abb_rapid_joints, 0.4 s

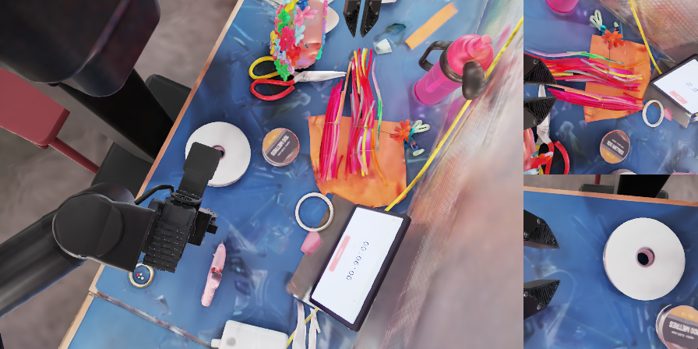R joints 14 -51 42 -140 52 54 80, 149 -177 124, -12 14 -98, 99 8 -10, 37. L joints 33 42 18 -126 -5 29 -66, 294 291 185, 24 -51 -82, -90 -43 0, 14. Camera 296 -177 875, -8 16 -98, 91 42 0
T_ROB_R: MoveAbsJ [13.9,-50.9,42.2,-139.7,52.5,54.0,80.2], vmax, fine, tool0;
T_ROB_R: g_MoveTo 37.2;
T_ROB_L: MoveAbsJ [32.8,41.5,17.8,-125.9,-5.3,29.5,-65.9], vmax, fine, tool0;
T_ROB_L: g_MoveTo 14.1;

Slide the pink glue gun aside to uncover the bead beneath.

T_ROB_R: MoveAbsJ [13.8,-56.8,29.6,-134.3,35.5,41.7,77.2], vmax, fine, tool0;
T_ROB_R: g_MoveTo 49.9;
T_ROB_L: g_MoveTo 15.0;
